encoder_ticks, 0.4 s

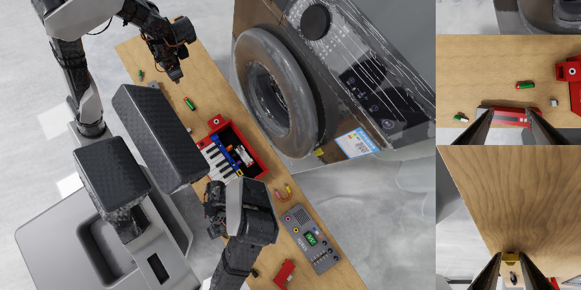R joints 48 129 -45 23 -36 -25, 146 -244 356, -5 -59 -81, 100 -9 0, 21. L joints -2 92 -58 32 0 2, 284 325 490, 1 0 -100, -6 -100 0, 40. Camera 186 -105 1167, 13 19 -97, 83 -56 0
2594,3518,1538,2311,1639,1767,21,2027,3092,1392,2415,2045,2075,40

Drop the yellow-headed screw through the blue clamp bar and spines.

2631,3397,1522,2435,1656,1833,7,2027,3092,1392,2415,2045,2075,41
